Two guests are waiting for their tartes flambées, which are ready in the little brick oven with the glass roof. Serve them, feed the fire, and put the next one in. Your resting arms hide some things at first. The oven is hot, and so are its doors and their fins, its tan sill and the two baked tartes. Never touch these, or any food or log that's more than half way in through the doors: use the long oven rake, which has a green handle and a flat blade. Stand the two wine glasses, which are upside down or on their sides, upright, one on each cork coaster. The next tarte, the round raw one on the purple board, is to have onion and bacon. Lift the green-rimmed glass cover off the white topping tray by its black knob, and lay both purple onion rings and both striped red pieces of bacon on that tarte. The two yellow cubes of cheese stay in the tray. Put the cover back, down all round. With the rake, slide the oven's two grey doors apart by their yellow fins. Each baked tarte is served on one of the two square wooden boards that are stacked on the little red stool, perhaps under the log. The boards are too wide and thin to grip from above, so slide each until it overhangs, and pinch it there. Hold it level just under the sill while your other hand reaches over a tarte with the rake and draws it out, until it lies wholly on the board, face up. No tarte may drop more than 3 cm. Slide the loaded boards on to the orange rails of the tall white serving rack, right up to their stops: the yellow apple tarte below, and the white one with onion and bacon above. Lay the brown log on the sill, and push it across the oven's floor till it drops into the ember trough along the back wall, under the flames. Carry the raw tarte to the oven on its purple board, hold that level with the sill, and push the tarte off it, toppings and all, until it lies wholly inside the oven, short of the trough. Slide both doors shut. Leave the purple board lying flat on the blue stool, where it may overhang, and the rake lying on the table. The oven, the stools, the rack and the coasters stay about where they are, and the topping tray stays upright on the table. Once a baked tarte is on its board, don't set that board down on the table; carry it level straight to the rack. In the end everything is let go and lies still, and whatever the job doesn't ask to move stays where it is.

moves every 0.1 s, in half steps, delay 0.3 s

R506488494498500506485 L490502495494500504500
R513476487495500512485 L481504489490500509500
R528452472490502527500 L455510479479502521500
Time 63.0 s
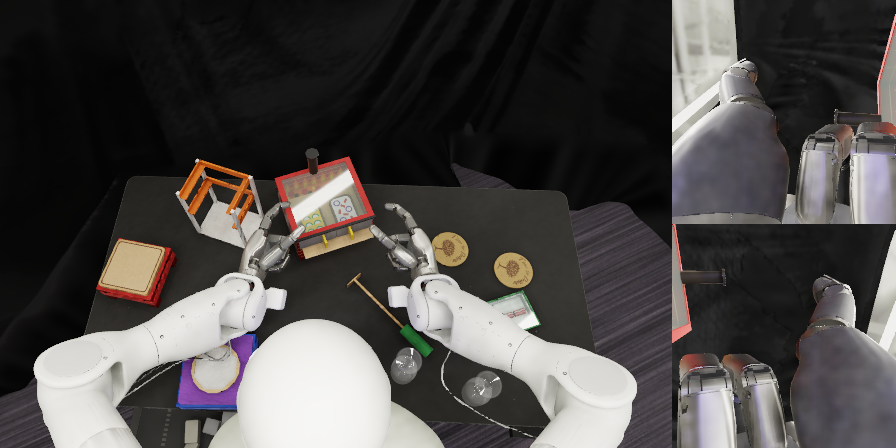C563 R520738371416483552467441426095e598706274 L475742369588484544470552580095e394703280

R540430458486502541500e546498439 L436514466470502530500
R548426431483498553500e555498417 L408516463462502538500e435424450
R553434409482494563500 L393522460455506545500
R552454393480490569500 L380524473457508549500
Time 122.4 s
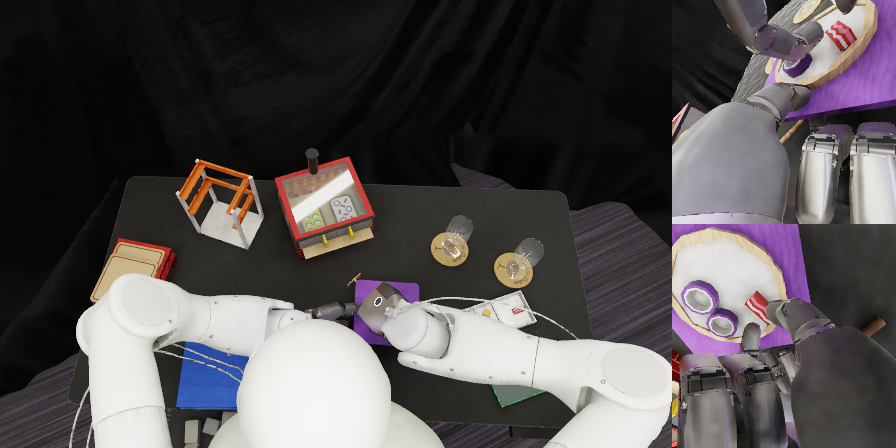C563 R520764324515598511544503410015e603689274 L509772330598506519495600494004e418684301

R593512516502486500500
R613522521502486500500
R621526521502486498500
R623530521502486498500
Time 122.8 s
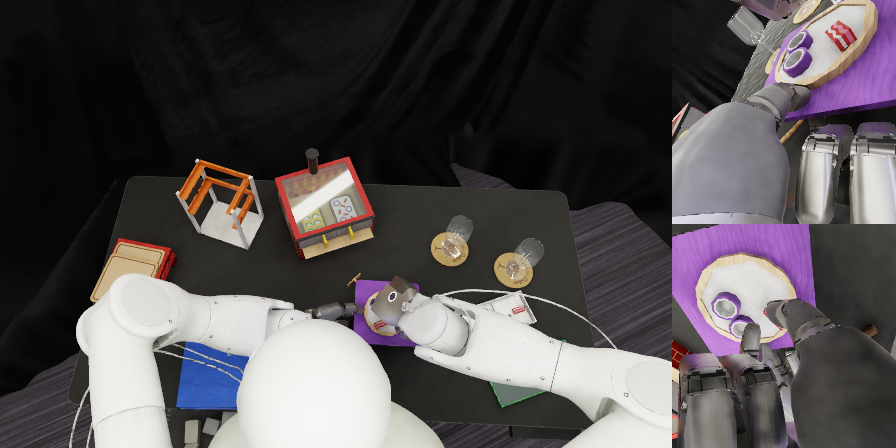C563 R529760325515598513550504413015e608686268 L509772330598506519495600494004e418684301

R621532521502488498500
R621536521504488498500
R623538521504488498500
R619538517504488496500
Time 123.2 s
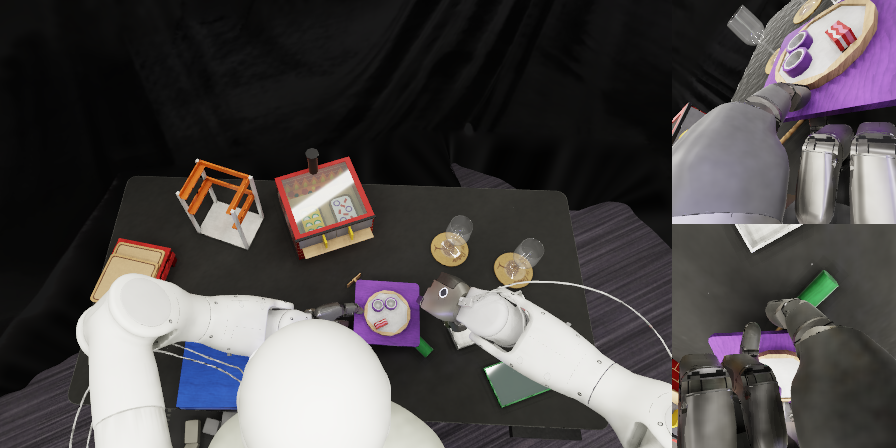C563 R555766330514598516559505419015e615684255 L509772330598506519495600494004e418684301

R619538517504486496500
R613536517504488498500
R603532516504488498500
R571522510504492498500e490492529
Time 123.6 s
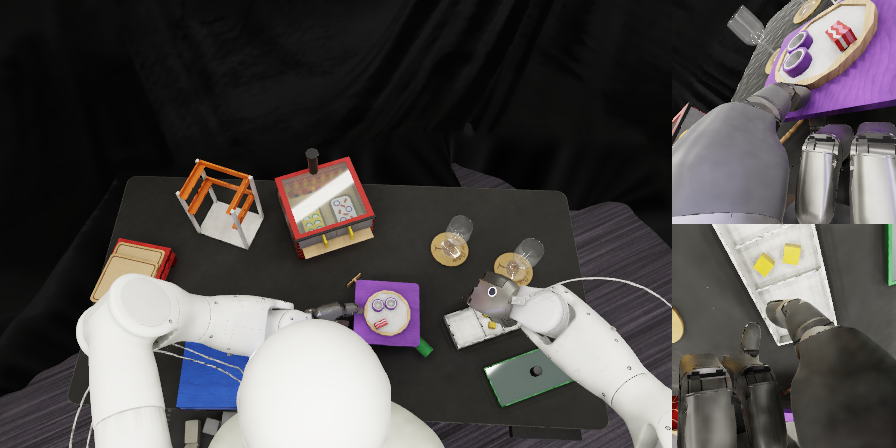C563 R586776335515597521568505426015e617685251 L509772330598506519495600494004e418684301

R540514506e492488527
R517502509
hold
hold
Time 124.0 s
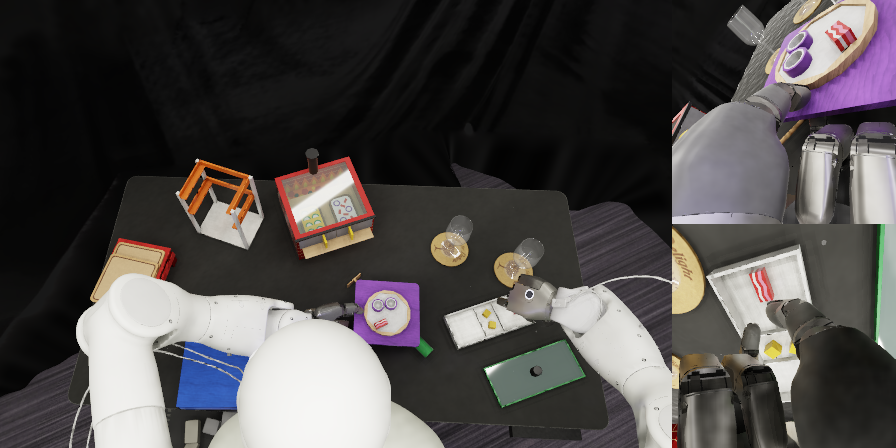C563 R603781337515596524571506430015e615685254 L509772330598506519495600494004e418684301

hold
R500510500500498500506
R500518500500500498506
R500520500
R500518500
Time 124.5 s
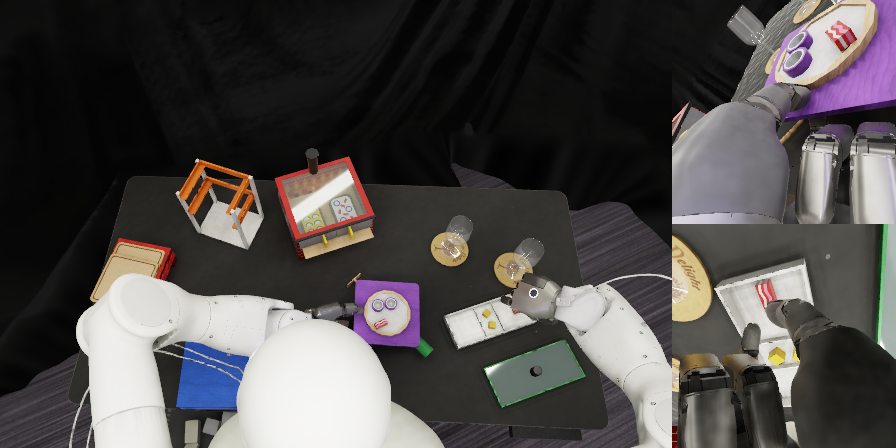C563 R603782337515596524572506431016e615685256 L509772330598506519495600494004e418684301

R500514500e491490521
R500512500e491488523
R500508504
R500512502
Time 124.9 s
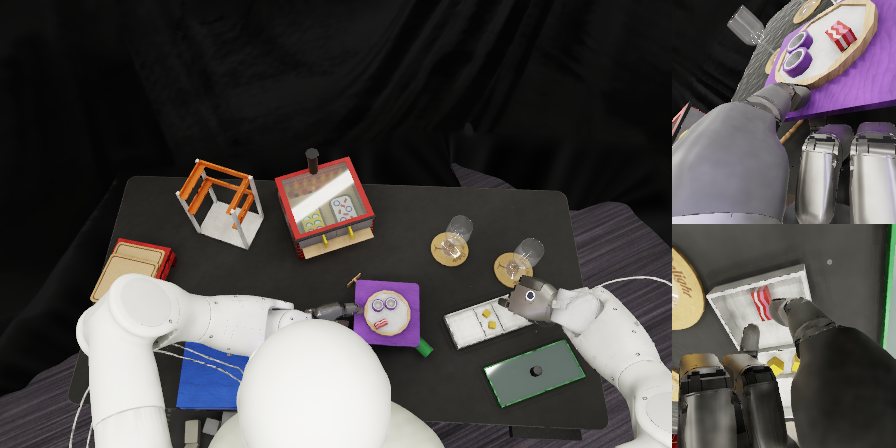C563 R603786337516596524572505430020e614686258 L509772330598506519495600494004e418684301

R500510500
R500508500
R500504500e495492512
Re495490510
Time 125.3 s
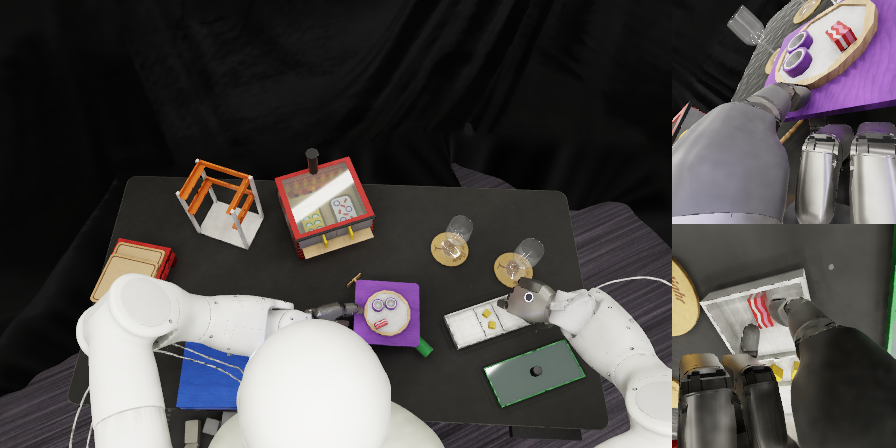C563 R603788337516596524572505430020e612685261 L509772330598506519495600494004e418684301

hold
hold
hold
R500502500500500500479
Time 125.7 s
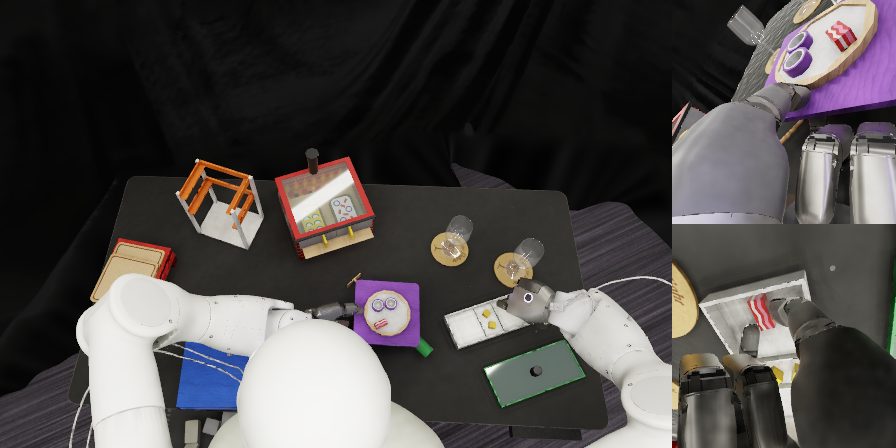C563 R603789337516596524572505430020e612684263 L509772330598506519495600494004e418684301

R500502500500500500479
R500500502502500500493
R500500502502500500493
R500500500500500500493
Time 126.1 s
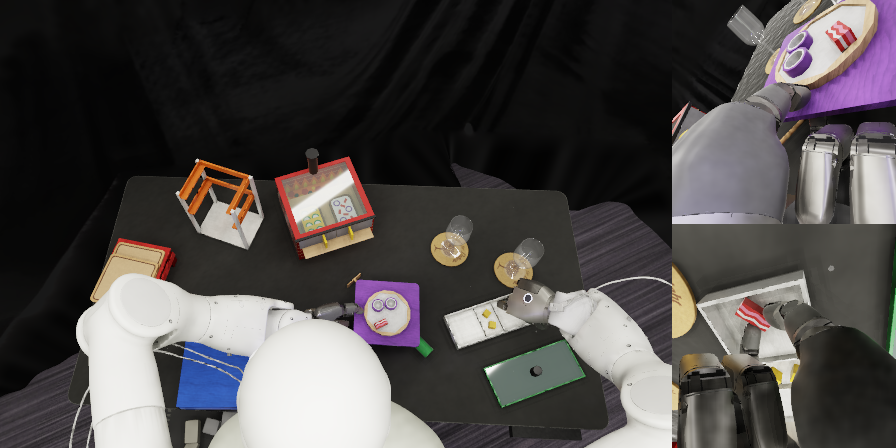C563 R603789337516596524572505430011e612684263 L509772330598506519495600494004e418684301

hold
hold
hold
hold
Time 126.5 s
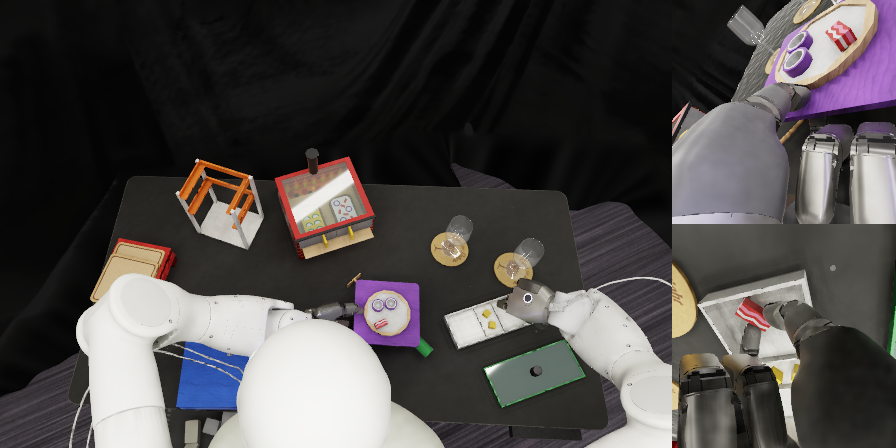C563 R603789337516596525572506430011e612684262 L509772330598506519495600494004e418684301

R500486500
R500472500
R502468500
R502468498
R500482500e500482500
Re496488508
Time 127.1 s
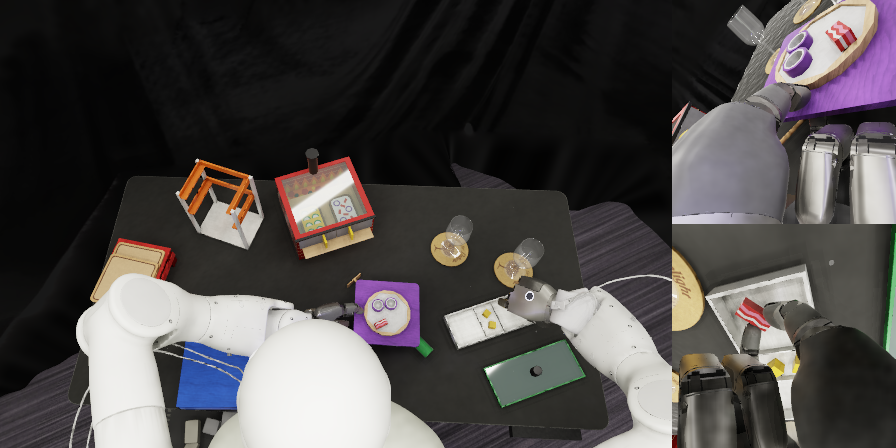C563 R603785337516596525572506430011e613682261 L509772330598506519495600494004e418684301

hold
hold
hold
R484494497
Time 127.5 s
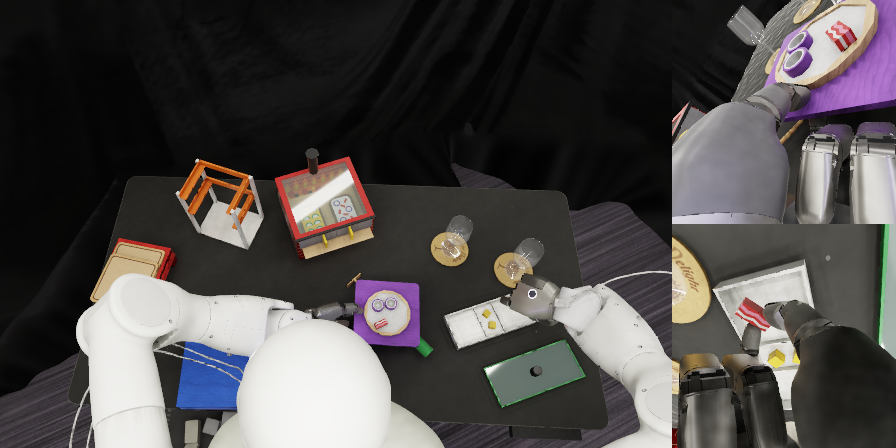C563 R603782337516596524572506430011e613680260 L509772330598506519495600494004e418684301

R470490496500504500493 L500502500498500498499
R437480492500510500493
R407472486498512502493 L500502498498500496499
R391466484500512502493e502472492
R387462483500514500493e496472502
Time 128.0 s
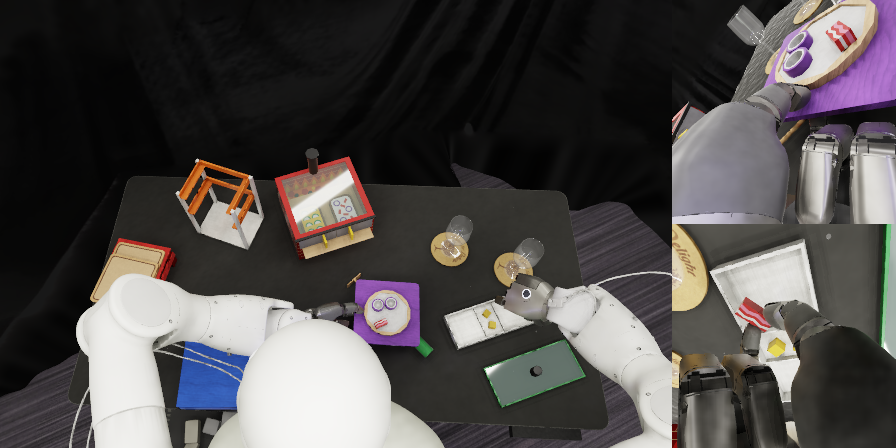C563 R595780336517596524569506428011e614678258 L509772330598505519496600493004e418684301

R385460483500514500493
R381462481500514500493
R383462479500514500493
R385460479502514500493
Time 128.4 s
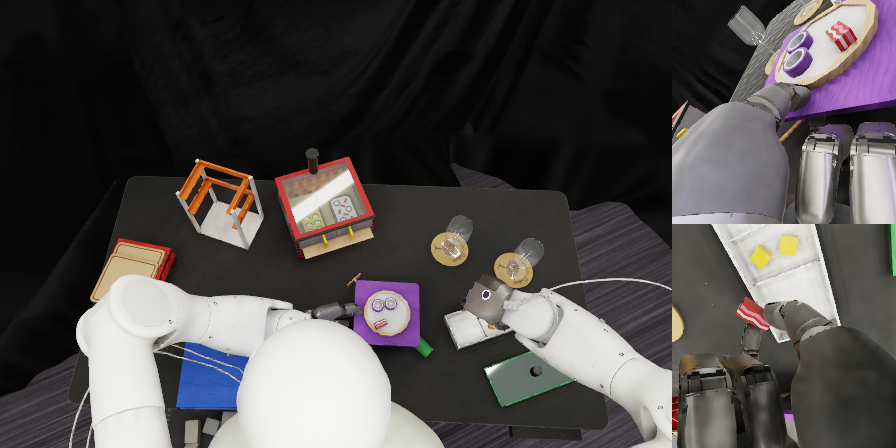C563 R573773333518596522562506422011e614673257 L509773330598504519497600493004e418684301

R385462479502514500493
R384464477500516500493
R407472482500514498493
R431482486498510496493
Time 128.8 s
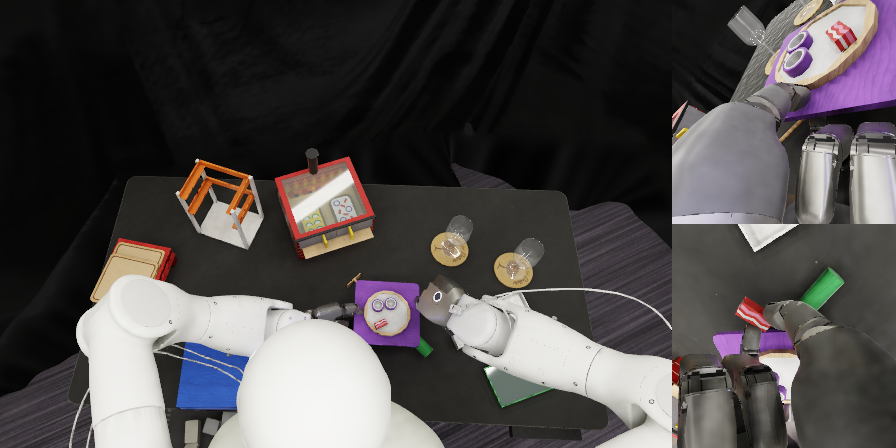C563 R548764329520596520552507415011e610671264 L509773330598504519497600493004e418684301

R461512492498506498493
R486542497
R496538498
R498528498e500530502
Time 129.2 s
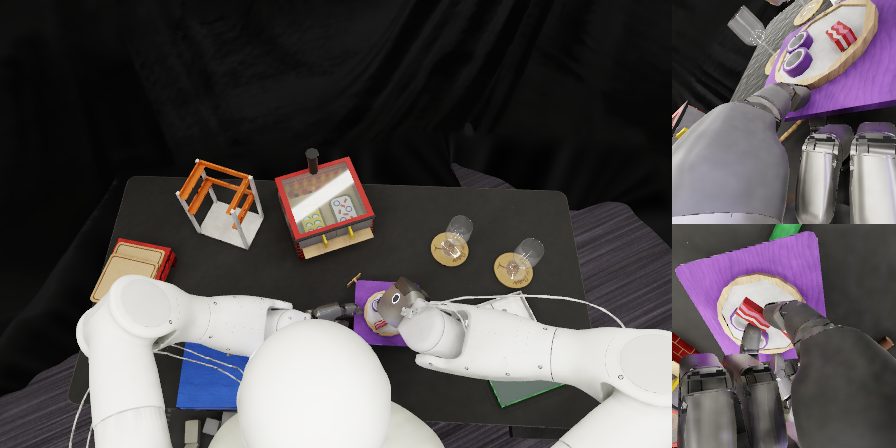C563 R530759326523596518544506410011e602670275 L509773330598504519497600492004e418684301

R500514500e504524498
R502504498
hold
hold
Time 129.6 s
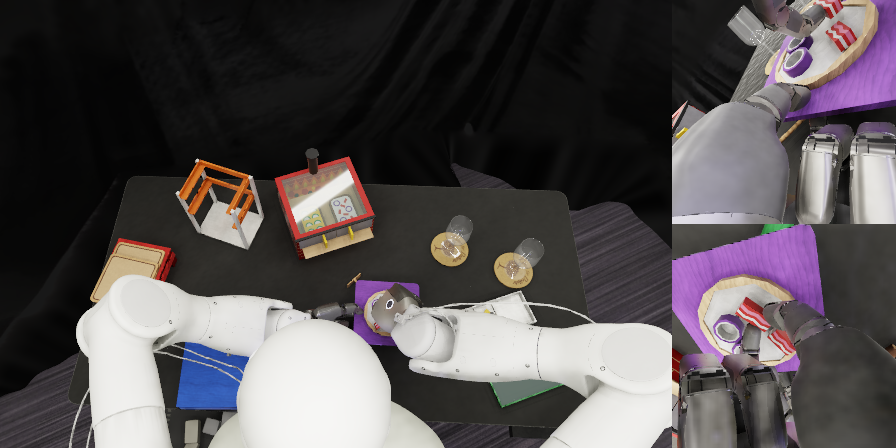C563 R529767325523596517544506410011e601675278 L509773330598504519497600492004e418684301

R500500500500500500514
R500500500500500500511
R500500500500500500506
hold
R500484500
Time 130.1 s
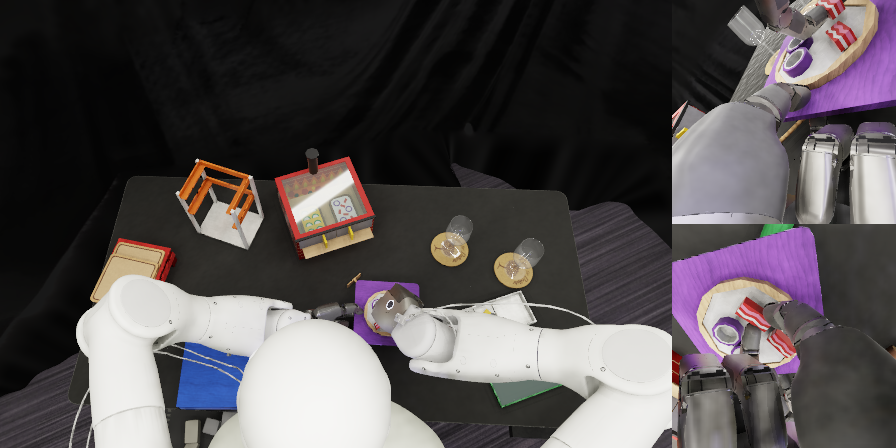C563 R529767325523596517544506410016e601675278 L509773330598504519497600492004e418684301

R500466500
R510466497498504502500e523500475
R520470495498506504500e530506464
R551496487495518510500 L492498498
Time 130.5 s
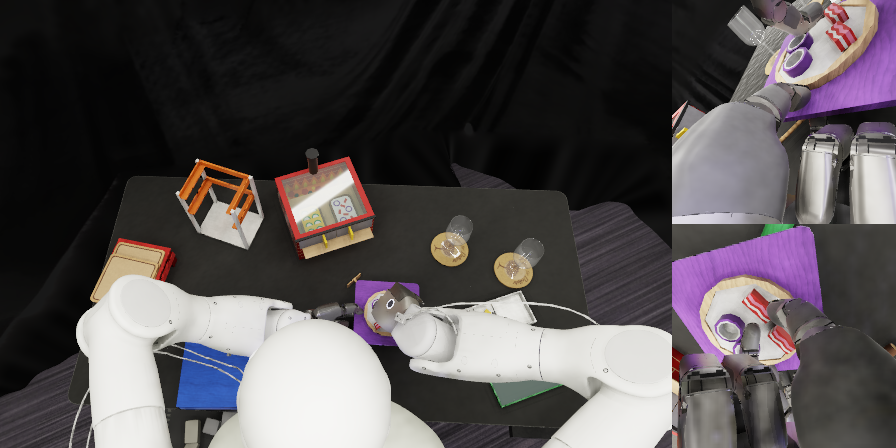C563 R529764325524596517544506410016e602675276 L509773330598504519497600492004e418684301

R577518481491528517500 L484496497
R601526472493534516500 L465490492
R616526467495540514500 L449484487
R622526465497542514500 L427478482
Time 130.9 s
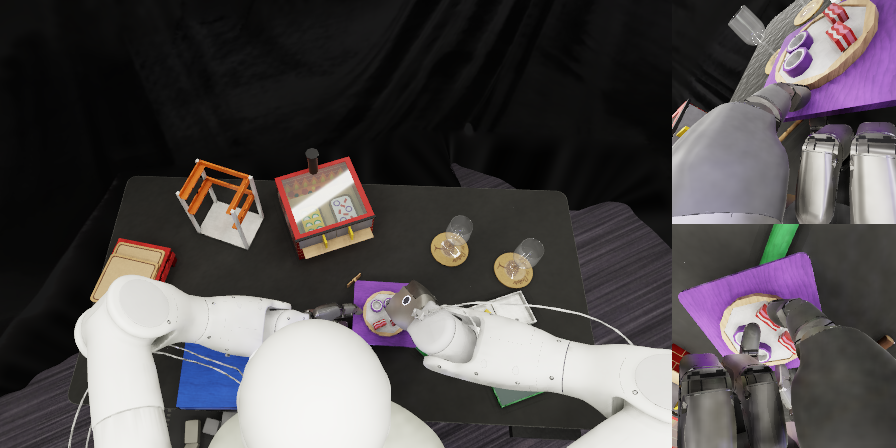C563 R537761323519597512534505406016e609676266 L508772330598504519498600492004e416684300

R618526465499540512500 L410474477
R620526463501542510500 L401472478500498498499
R620524463501542510500 L398470474
R620524461501542510500 L394472474e416468431
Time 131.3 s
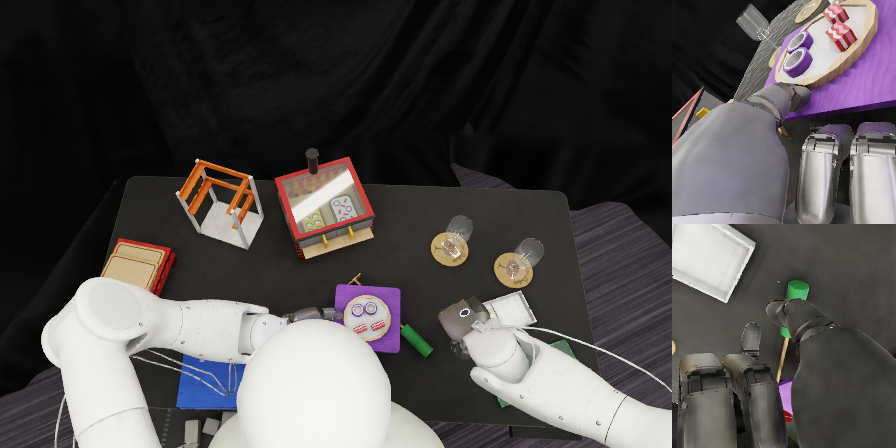C563 R562767316511599504505504400016e618681242 L495769326598504518497600492004e407678296

R620524461502540508500 L394474474e419474423
R610522465502536508500 L394480472500496500499
R598520468502534508500 L396482472
R567512478502524504500e494492474 L394484472
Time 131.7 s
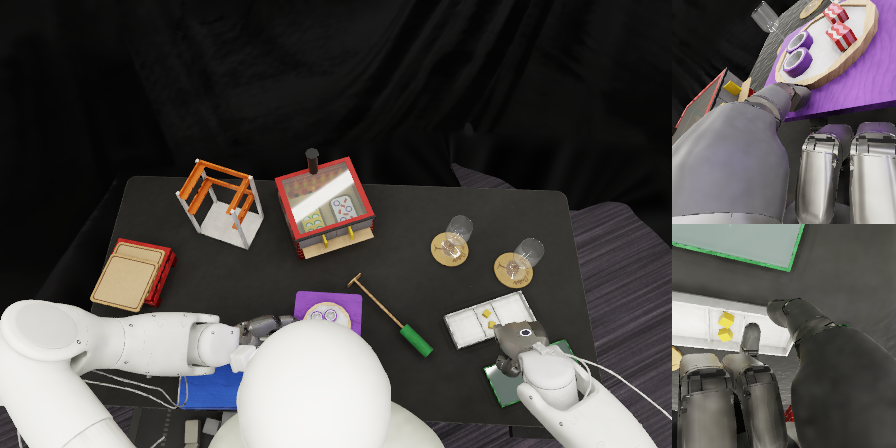C563 R588772308505600502474504403016e619686219 L473763320598503518498600492004e390671284

R539508486500514502500e499488490 L394488472
R518506493 L394494472
L394498470
L396504468e463588324
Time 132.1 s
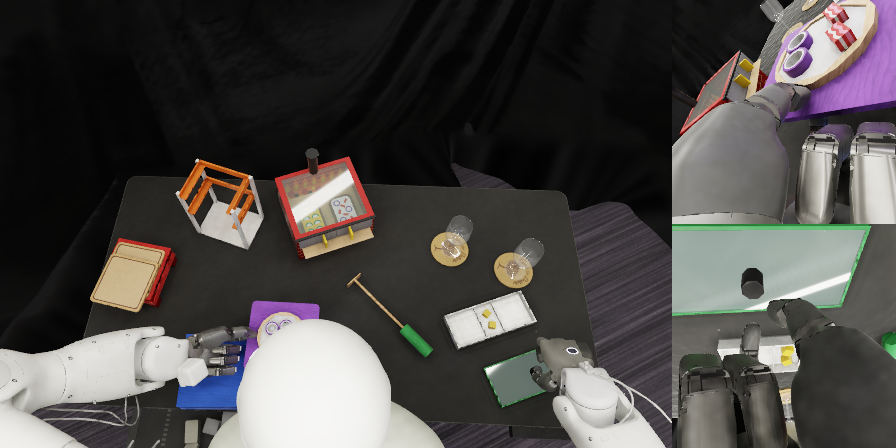C563 R607775303502600503454504411016e617687208 L450760313598503519498600492004e377668264

L398506470502496498499e483610321
L406518472502492498499
L410534465498492500499
L434534472500494498499e497480514
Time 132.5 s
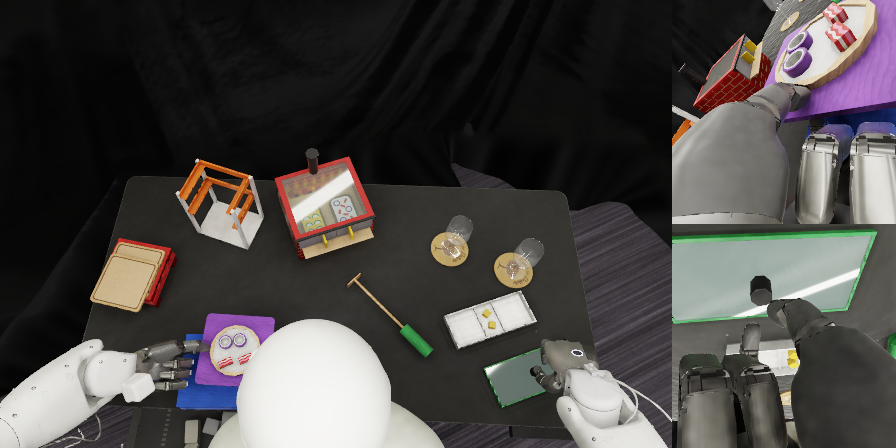C563 R608776302501600503453503412016e617686208 L427759306598504519498600492004e369675238

L455536479500494500499e493466545
L477540489
L492540496
L496526504e516472605
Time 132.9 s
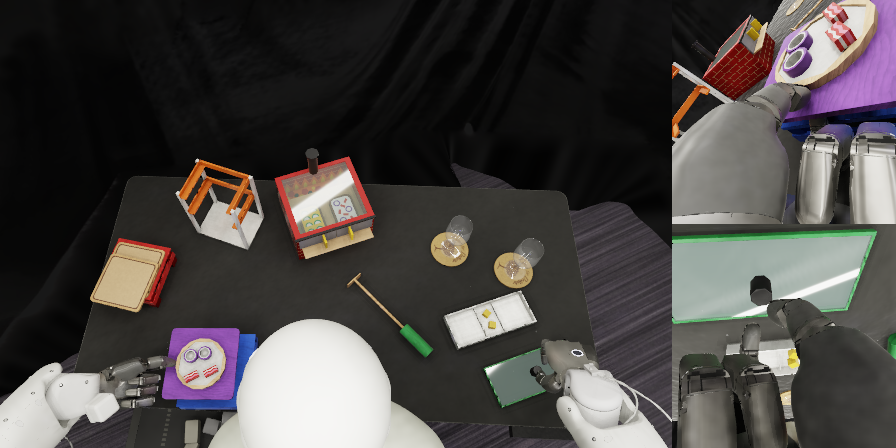C563 R608776302501600503453503412016e617686208 L409767299597503525499600492004e369679233

L504522496e506510528
Re502490504 L498510496
Re502490504
hold
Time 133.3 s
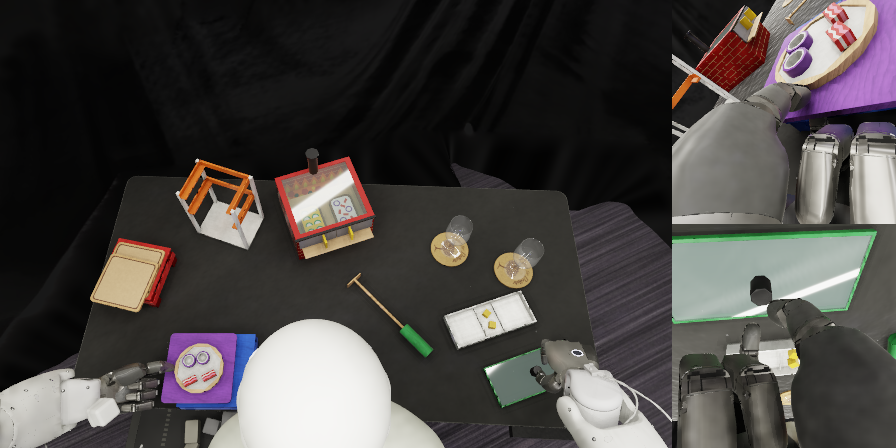C563 R608776302501600503453503412016e617686208 L407774298597503525499600492004e371672251

hold
hold
hold
hold
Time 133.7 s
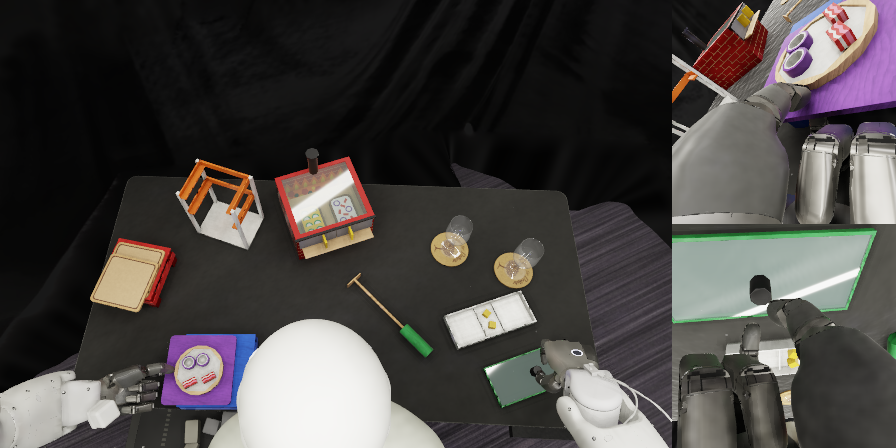C563 R608776302501600503453503412016e617686208 L408774299597503525499600492004e371673251

hold
hold
R500498500502500500524 L500500500500500500525
R500500500500500500524 L500500500500500500525
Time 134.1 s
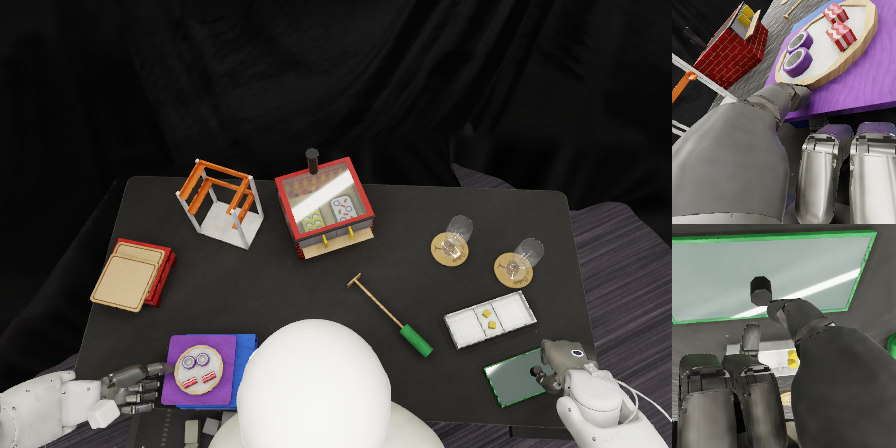C563 R608776302501600503453503412016e617685209 L408774299597503525499600492004e371673251

R500500500500500500511 L500500500500500500515
hold
hold
hold
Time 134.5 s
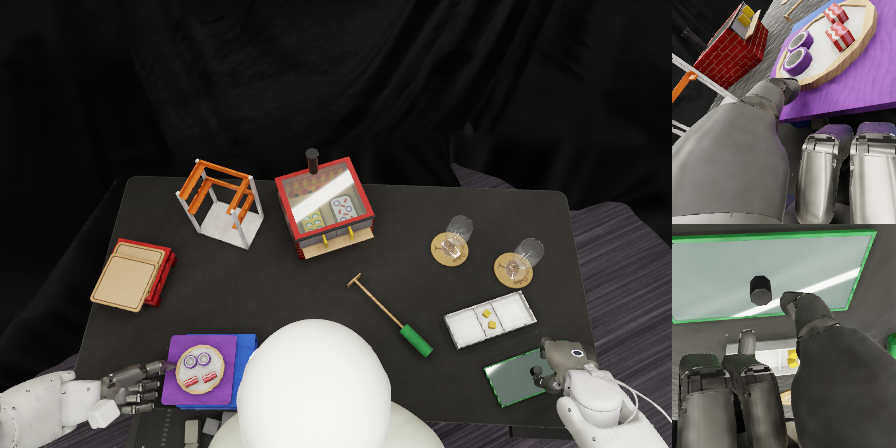C563 R608776302501600503453503412038e617685209 L408774299597503525499600492022e371673251

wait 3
R500514500 L482502499
R500526500 L462502500
R498536500 L444500501500496500500
R498546500 L432500504500494500500
R500534500 L437502520502470500500
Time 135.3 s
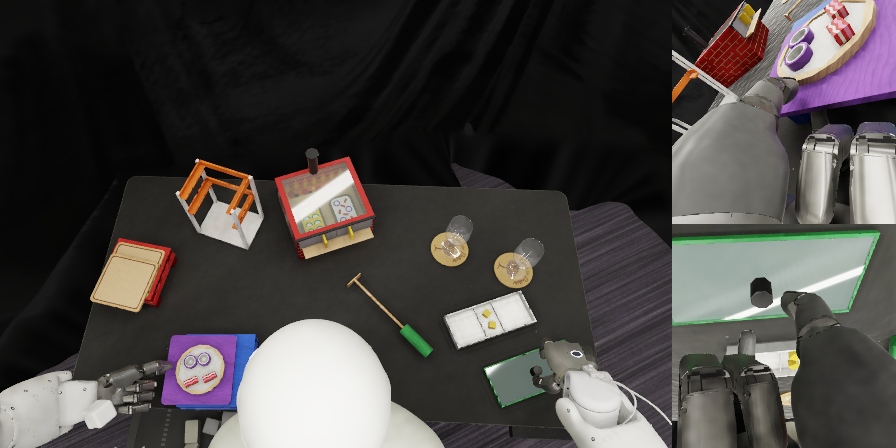C563 R608777302501600504453504412039e617685210 L405774299597503525499600492024e371673251

R500522500 L446504537504446500500
R500512500 L439502550504432502500
L434500562504424502500e491506452
L432498566504422504500
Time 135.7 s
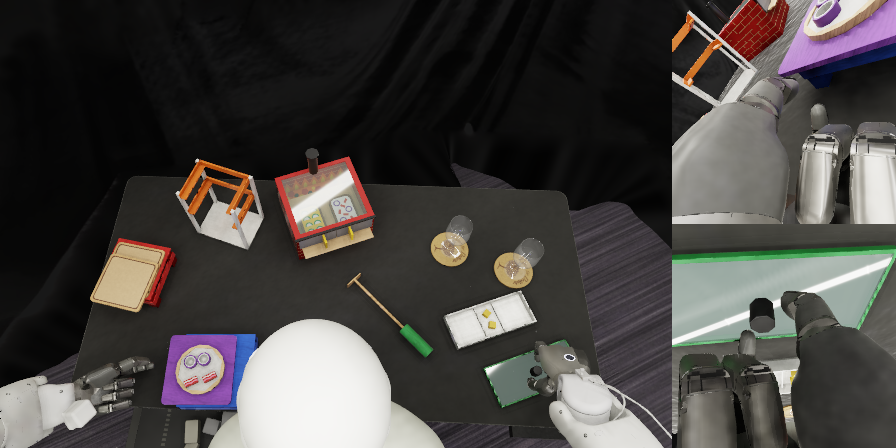C563 R608785302501600504453504412039e619685216 L392774302591503541500600493024e370674250

L434498566500424506500
L440494562498430504500
L447492557498436506500
L464494538498456504500
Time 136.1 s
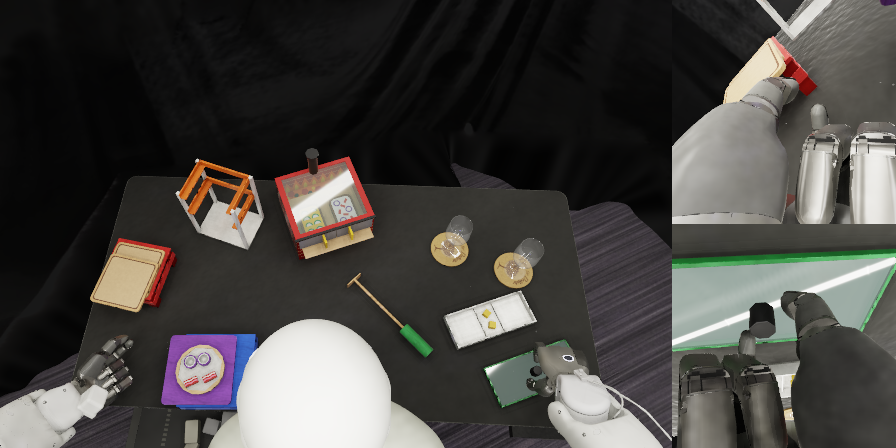C563 R608786302501600504453504412039e619685217 L377774317547503588500600496024e369675243

L481498521496476502500
L490500509498488502500
hold
hold
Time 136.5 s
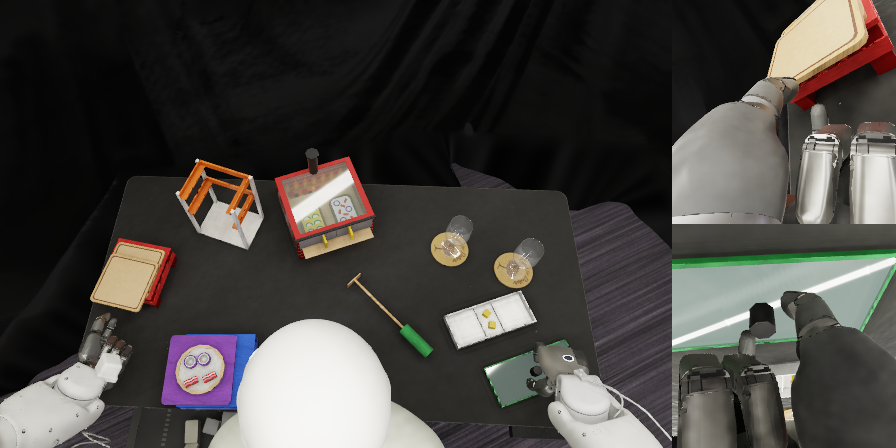C563 R608786302501600504453504412039e619685217 L370773326515505599500600495024e369674246

hold
hold
R500500500500500500460
R500500500500500500460
R500500500500498500486
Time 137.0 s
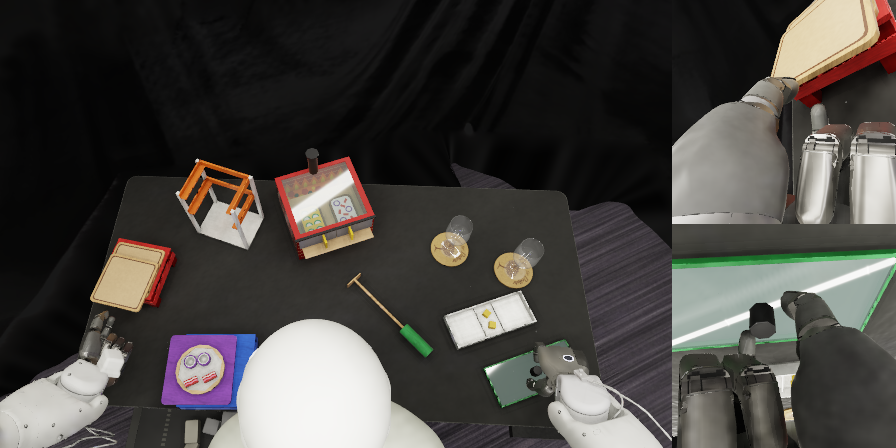C563 R608786302501600504453504412039e619685217 L369773326512506599499600494024e370674247

R500500500500498500486
R498500500498500502486
hold
hold
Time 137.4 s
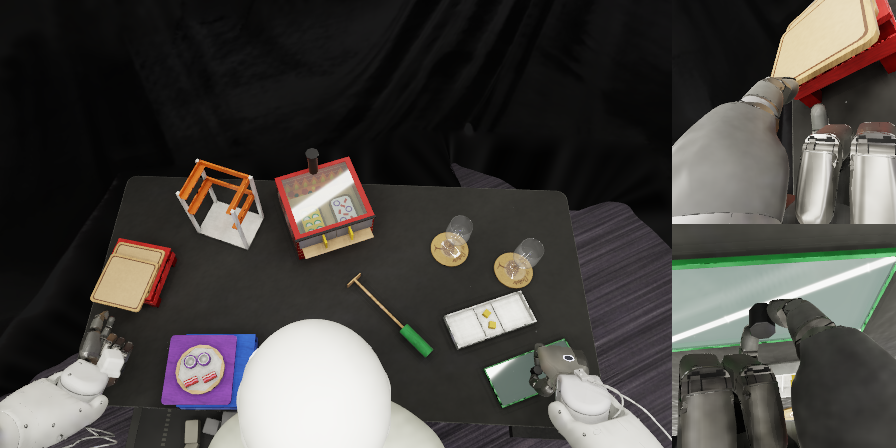C563 R608786302501600504453504412018e619685217 L369773326512506599499600494024e370674247

hold
R500486500
R500470500
R502464502
R502464502
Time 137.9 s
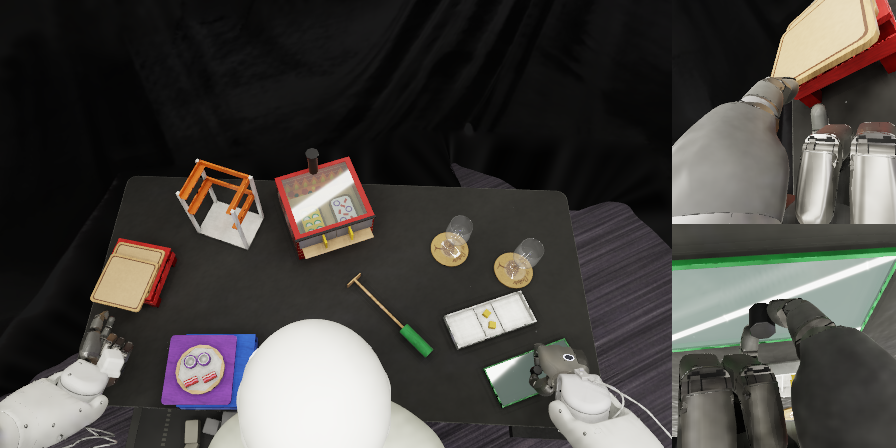C563 R608785302501600503453503412018e619685216 L369773326512506599499600494024e370674247

R502480502
R500494502
R500498500
hold
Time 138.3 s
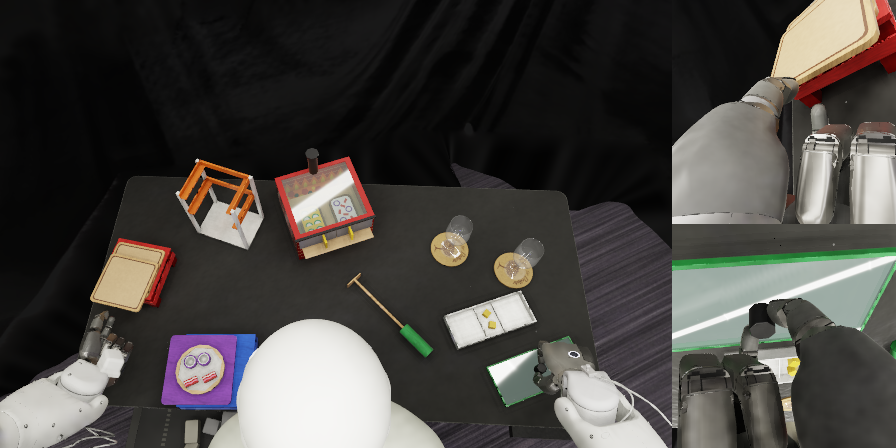C563 R608779302500600503453502412018e618685211 L369773326512506599499600494024e370674247

hold
hold
hold
R495496512502500500490
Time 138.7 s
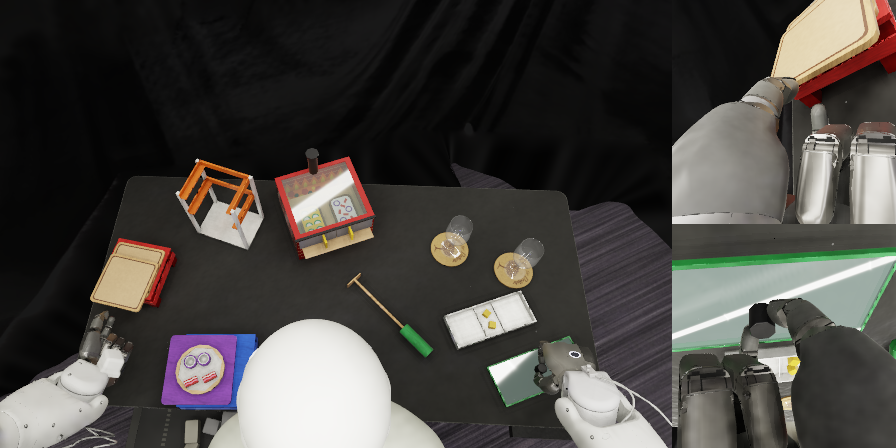C563 R608779302500600503453503412018e618685212 L369773326512506599499600494024e370674247

R487494523504498500490
R471490548504496500490
R460484570502496502490
R449486587500494500490
R444492596500494498490
R441504584500500500490
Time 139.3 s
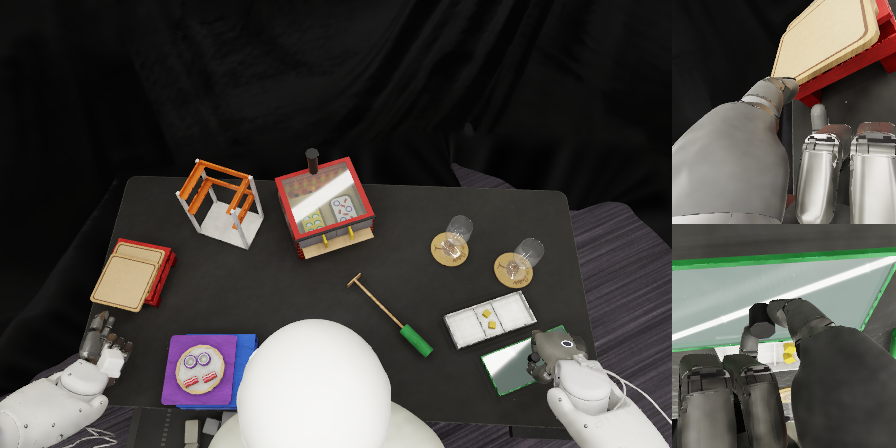C563 R603777310500600505454504411018e619685218 L369773326512506599499600494024e370674247

R442514568500506500490
R459514545500506500490
R475510524500508500490
R490506509
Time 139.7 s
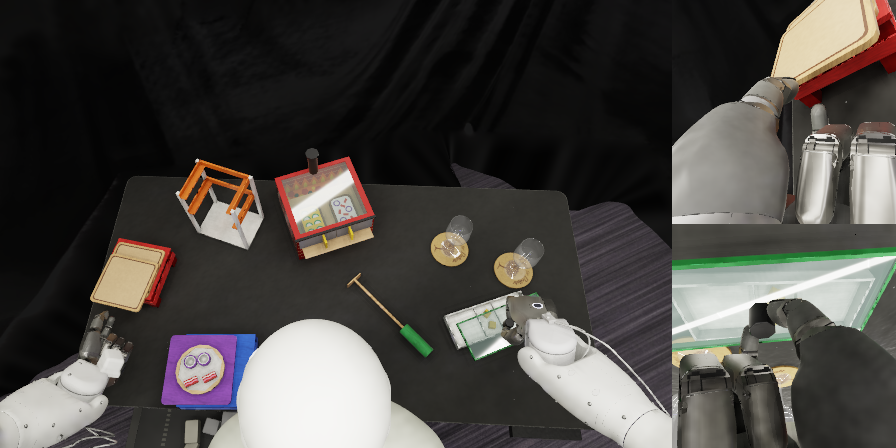C563 R592776328500600505455504411018e619683240 L369773326512506599499600494024e370674247

R496502502
hold
hold
hold
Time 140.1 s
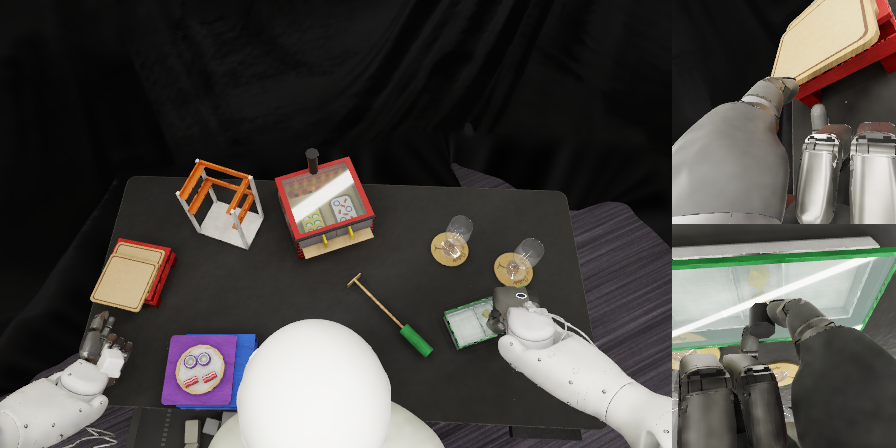C563 R587778333500600505451504413018e617683250 L369773326512506599499600494024e370674247

R502510502
R502522502
R500522500
R498518498
R498510500
hold
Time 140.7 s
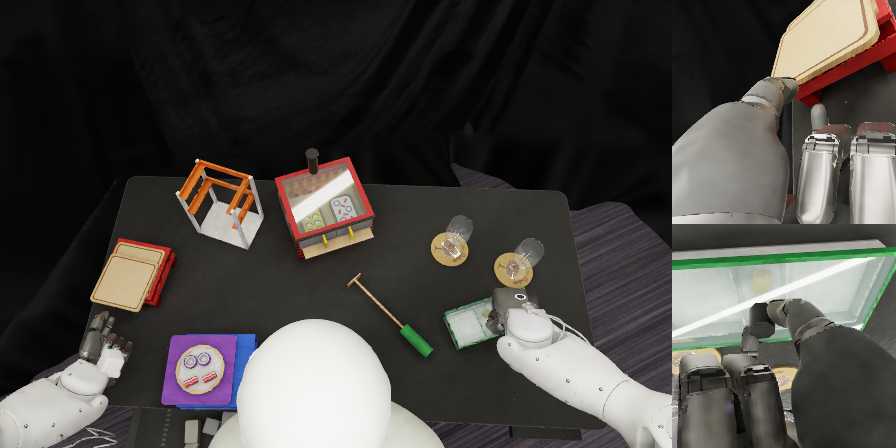C563 R587781333500600505451504413018e617683251 L369773326512506599499600494024e370674247

hold
hold
R500500498502498500528
R500500498502498500528
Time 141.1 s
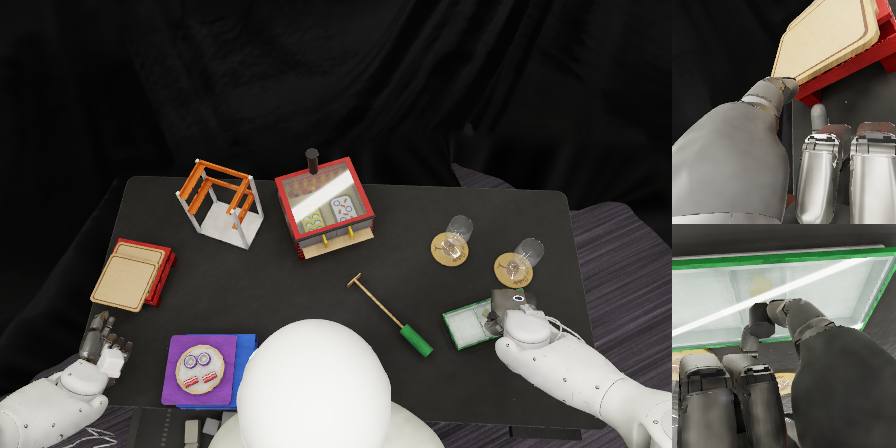C563 R587783333500600505451504413018e616684252 L369773326512506599499600494024e370674247

R500500500500500500519
hold
hold
hold
hold
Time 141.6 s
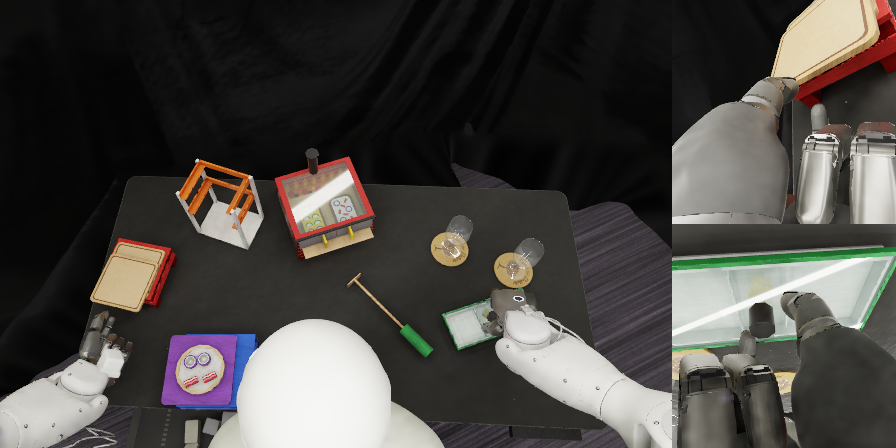C563 R587783333500600505451505413039e616684252 L369773326512506599499600494024e370674247

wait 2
R500486500
R500470500
R500456500
R498448500500496500500
R482468497502478500500
R467494492504462500500
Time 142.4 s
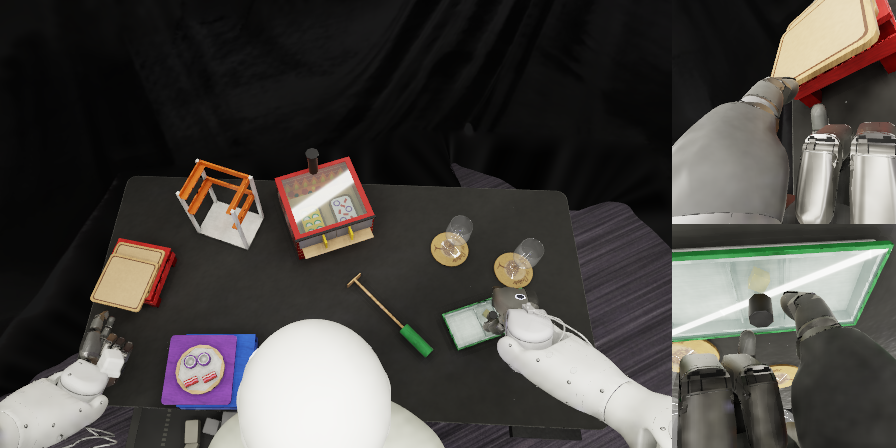C563 R587778333500600505452505413039e617683250 L369773326512506599499600494024e370674247

R447504485504446500500
R431504482506436500500
R421504479506432502500
R414504477506432502500
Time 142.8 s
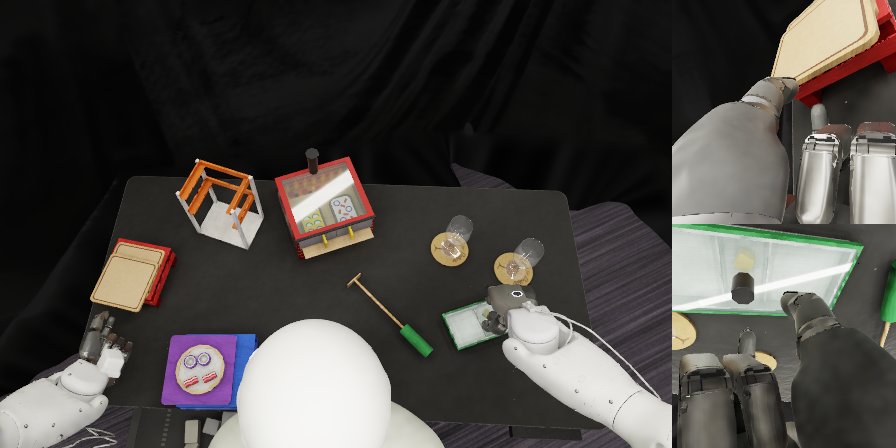C563 R579774331499600508478507403039e618682246 L369773326512506599499600494024e370674247

R412504477508432500500
R410504475508430500500
R421504479506440502500
R433504482506450502500
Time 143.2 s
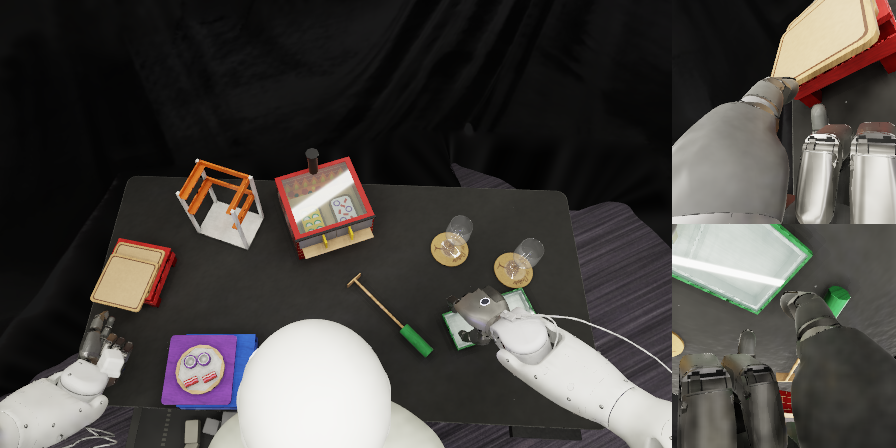C563 R563774326494599511523512403039e617682249 L369773326512506599499600494024e370674247

R455502487504464500500
R473502492502478500500
R488500497502490500500
hold
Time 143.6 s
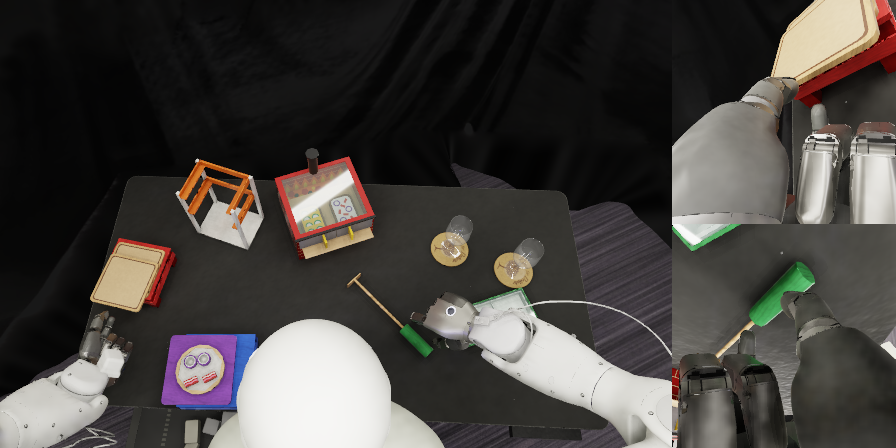C563 R547775322489599512561517422039e614681257 L369773326512506599499600494024e370674247

hold
hold
hold
R500500500500500500540 L503500512500500500507
